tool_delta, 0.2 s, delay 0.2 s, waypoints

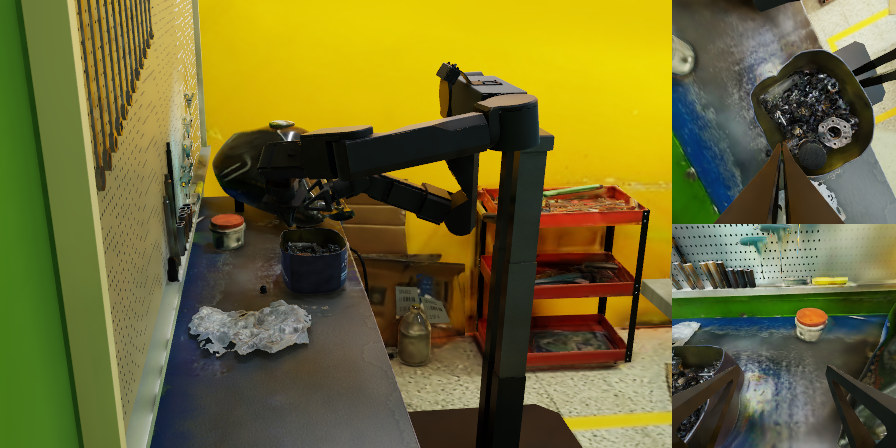R -85 664 2007, -93 35 -12, -12 3 99, 99. L -120 651 1800, 11 93 35, 94 3 -35, 2. Camera 824, 0 34 94, 100 0 0

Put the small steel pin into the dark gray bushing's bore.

R500500500 L455496493511524475498
